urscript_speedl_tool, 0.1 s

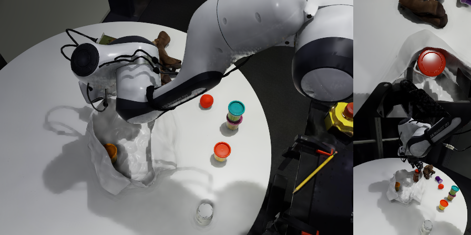R -122 840 561, 18 90 39, 92 -2 -39, 59. Camera 972, 0 87 49, 100 0 0

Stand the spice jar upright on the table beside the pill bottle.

speedl(in_tool([-0.001, -0.005, 0.025, 0.00, 0.00, 0.00]), a=5)
rq_move(76)
